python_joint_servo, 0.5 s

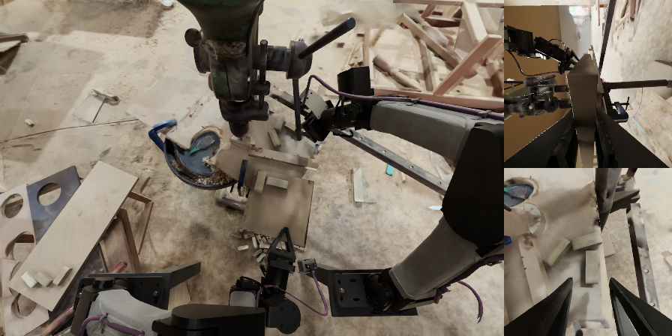R joints 8 117 75 -20 -25 -37, 451 -172 61, 35 47 -81, 79 -61 -2, 48. L joints -94 146 54 79 -79 78, 135 -97 26, 97 -25 -4, -4 2 -100, 18. Camera 107 -3 612, 35 -1 -94, -1 -100 1
right.servo_j([0.146, 2.048, 1.306, -0.352, -0.430, -0.654])
right.gripper.move(0.048)
left.servo_j([-1.647, 2.551, 0.951, 1.374, -1.385, 1.353])
left.gripper.move(0.018)

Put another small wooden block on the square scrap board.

right.servo_j([0.148, 2.058, 1.299, -0.333, -0.416, -0.651])
right.gripper.move(0.049)
left.gripper.move(0.000)
